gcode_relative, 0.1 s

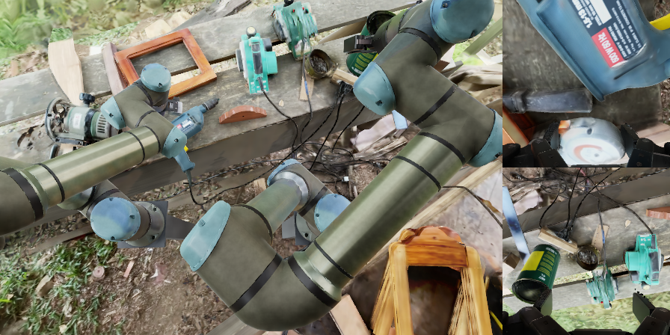R 379 -360 426, 49 1 -87, -2 100 0, 88. L 350 279 67, -1 35 -94, -100 -2 0, 70. Camera -73 -66 1007, 26 -1 -96, -2 -100 1

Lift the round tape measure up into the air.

T2 G91 G1 X5.0 Y-8.2 Z12.2 A-0.2 B-0.1 C-1.8 S29.8
